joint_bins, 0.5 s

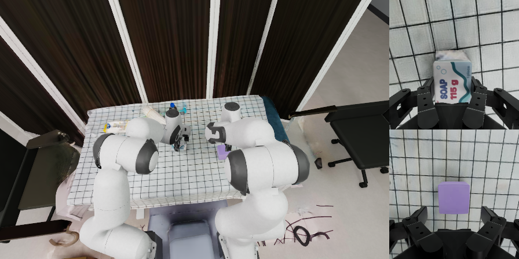R joints -8 0 7 -144 0 144 42, 464 -264 136, 0 -1 -100, -100 -3 0, 85. L joints -22 31 -1 -117 1 148 30, 545 15 26, -1 0 -100, -99 15 1, 51. Camera -135 -48 1167, 57 -4 -82, -10 -99 -2

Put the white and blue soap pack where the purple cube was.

128 128 128 128 128 128 128 254 139 102 129 112 127 118 141 33
